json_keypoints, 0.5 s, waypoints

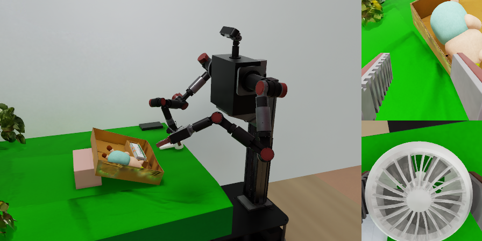R 291 -159 46, -33 6 -94, 16 99 1, 59. L 552 317 272, 83 -32 -45, -46 -86 -23, 42. Camera 946 1677 905, -32 -88 -34, -94 34 0
{"right": {"points": [331.6, -166.1, 159.0, 285.1, -197.4, 45.7, 297.7, -119.6, 46.5]}, "left": {"points": [452.4, 356.1, 326.4, 537.7, 290.6, 264.7, 566.4, 343.8, 279.2]}}

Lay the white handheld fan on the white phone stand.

{"right": {"points": [331.6, -165.5, 175.4, 285.8, -193.3, 62.3, 297.4, -122.8, 62.8]}, "left": {"points": [452.4, 356.2, 326.4, 537.8, 290.9, 264.8, 566.4, 343.9, 279.3]}}
